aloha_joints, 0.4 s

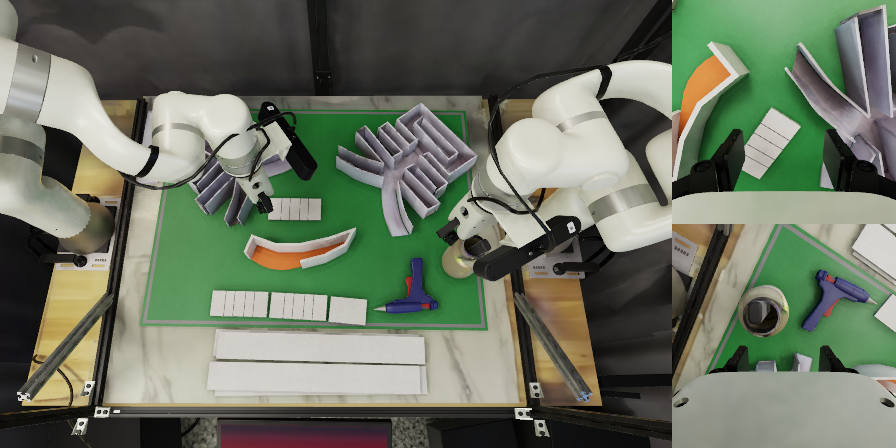R joints 14 -50 -24 2 72 -105, -66 -290 208, -2 2 -100, -48 88 3, 68. L joints 6 -3 -44 -1 48 -27, 42 121 117, 0 1 -100, 83 55 0, 69. Camera -332 -57 970, 34 1 -94, 0 -100 -1
[0.112, -0.060, -0.776, -0.018, 0.843, -0.473, 0.78, 0.250, -0.865, -0.421, 0.029, 1.250, -1.839, 0.77]

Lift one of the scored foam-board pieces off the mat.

[0.124, -0.176, -0.840, -0.108, 1.088, -1.261, 0.79, 0.075, -0.438, -0.568, 0.039, 0.994, -2.354, 0.78]
